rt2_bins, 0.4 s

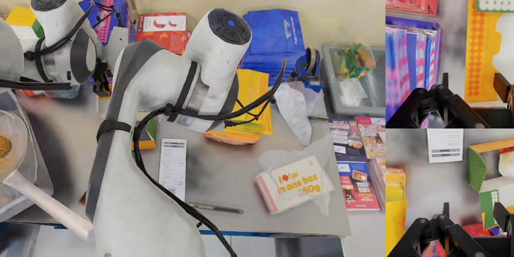R 473 56 172, 13 28 -95, 0 96 28, 62. L 591 278 89, 13 -2 -99, -98 -12 -12, 62. Camera 152 3 753, 41 1 -91, 4 -100 1

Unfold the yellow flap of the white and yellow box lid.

0 128 128 128 128 128 128 77 115 127 124 128 128 128 77
